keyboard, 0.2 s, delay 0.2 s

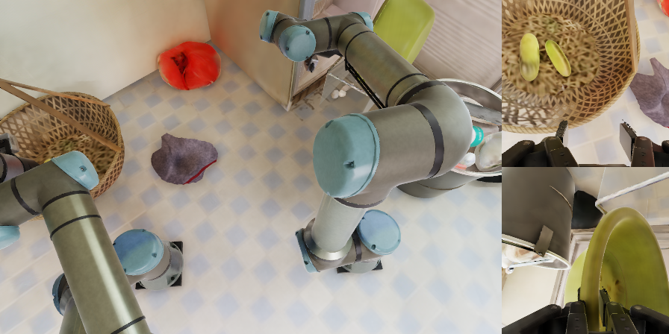R 323 632 694, 94 35 4, -12 20 97, 17. L -507 698 328, 0 94 35, 92 -14 38, 59. Camera 991, -2 89 46, 100 2 0

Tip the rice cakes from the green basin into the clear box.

R> a2 r1 s1 l1 x17 L> x1
